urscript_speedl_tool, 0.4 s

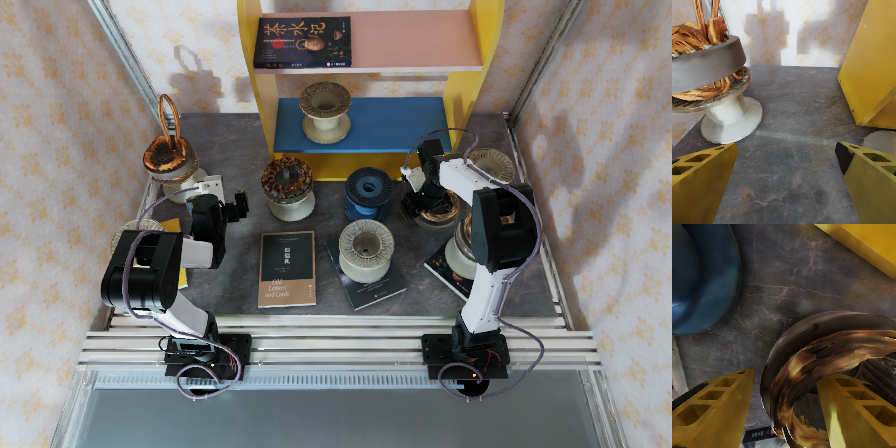R 220 910 546, -8 99 14, 89 1 45, 57. L -327 860 568, -14 38 91, 99 1 15, 93. Camera 949, -1 87 48, 100 1 0

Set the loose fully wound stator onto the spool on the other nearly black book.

speedl(in_tool([0.001, -0.001, -0.003, 0.00, 0.01, 0.00]), a=5) # right
rq_move(112) # right
speedl(in_tool([0.000, 0.000, 0.000, 0.00, 0.00, 0.00]), a=5) # left
rq_move(0) # left
